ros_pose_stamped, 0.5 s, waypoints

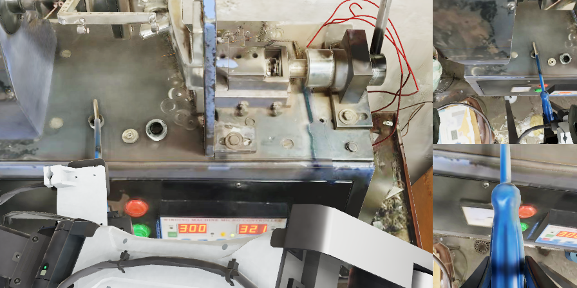R 197 155 372, 57 7 -82, 14 -99 2, 25. L 276 277 629, 46 1 -89, 2 -100 0, 98. Camera 3 17 1019, 43 -2 -90, 0 -100 2
right_pose: {position: {x: 0.1969, y: 0.1550, z: 0.3722}, orientation: {x: -0.951, y: -0.072, z: -0.299, w: 0.013}}
right_gripper: {position: 0.0246}
left_pose: {position: {x: 0.2757, y: 0.2766, z: 0.6294}, orientation: {x: -0.972, y: -0.007, z: -0.234, w: 0.003}}
left_gripper: {position: 0.0982}

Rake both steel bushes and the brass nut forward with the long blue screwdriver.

right_pose: {position: {x: 0.1658, y: 0.1531, z: 0.3910}, orientation: {x: -0.956, y: -0.065, z: -0.284, w: 0.030}}
right_gripper: {position: 0.0000}
